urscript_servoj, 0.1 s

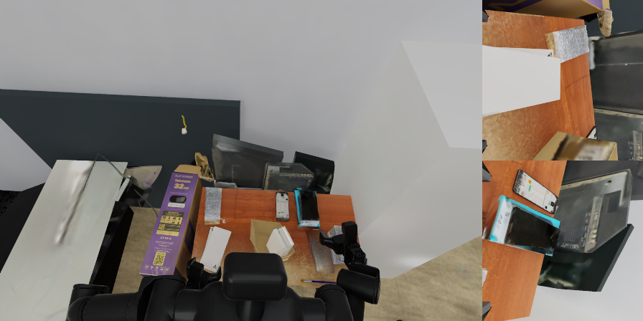R joints 22 -13 -28 -153 1 69 40, 365 -337 197, 81 18 -56, 26 -96 6, 107. L joints 7 74 -70 -133 35 -15 53, 233 172 70, 83 -25 -49, -28 -96 1, 107. Camera -86 23 1310, 57 3 -82, 6 -100 1
servoj([0.3845, -0.2346, -0.4807, -2.6620, 0.0133, 1.2103, 0.7018]) # right
rq_move(0) # right
servoj([0.1238, 1.2969, -1.2267, -2.3230, 0.6176, -0.2585, 0.9310]) # left
rq_move(0) # left

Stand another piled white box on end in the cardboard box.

servoj([0.1064, 1.2283, -1.2173, -2.2553, 0.6243, -0.2501, 0.9210]) # left
rq_move(1) # left
